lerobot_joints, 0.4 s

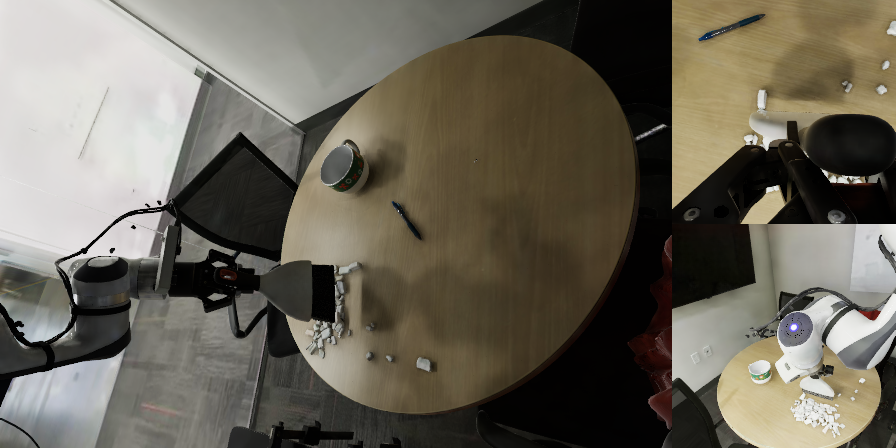R joints 26 22 4 -124 -45 125 -39, 499 153 243, 15 -56 -81, -98 -21 -4, 39. Camera 282 -629 757, 38 67 -64, 12 -72 -68
{"j1.pos": 25.9, "j2.pos": 22.3, "j3.pos": 4.0, "j4.pos": -123.7, "j5.pos": -45.4, "j6.pos": 125.2, "j7.pos": -39.3, "grip.pos": 44}

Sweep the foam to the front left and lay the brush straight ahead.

{"j1.pos": 24.6, "j2.pos": 20.3, "j3.pos": 5.1, "j4.pos": -125.9, "j5.pos": -44.2, "j6.pos": 124.9, "j7.pos": -41.4, "grip.pos": 0}
